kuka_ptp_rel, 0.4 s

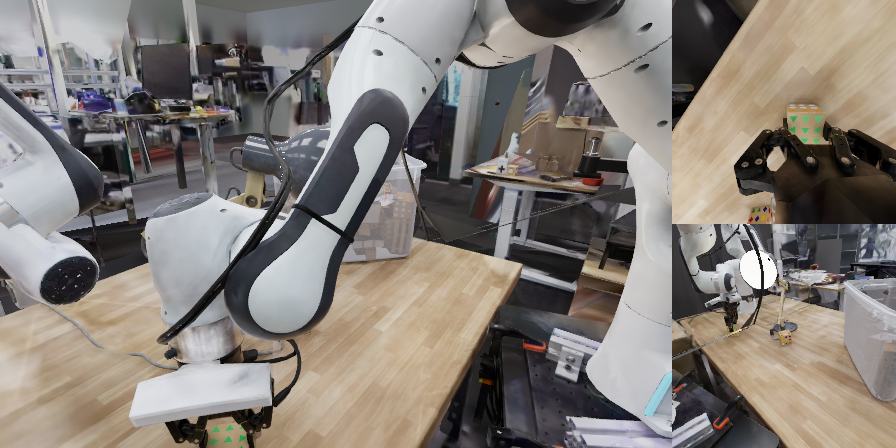R joints 12 42 16 -106 -13 142 94, 542 294 42, -9 2 -100, 87 49 -7, 57. Camera 283 589 505, 32 -88 -35, -94 -35 1

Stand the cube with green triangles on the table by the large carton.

GRIP(78.1)
